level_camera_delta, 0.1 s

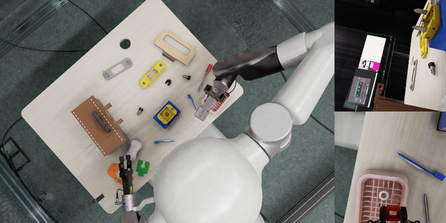R 184 1344 144, -8 98 -17, -83 3 56, 19. L -169 1314 -110, -11 -1 99, 24 97 3, 60. Camera 1421, 0 100 6, 100 0 0

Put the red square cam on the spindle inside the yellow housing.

R467488488500502501481 L500500500500500500501
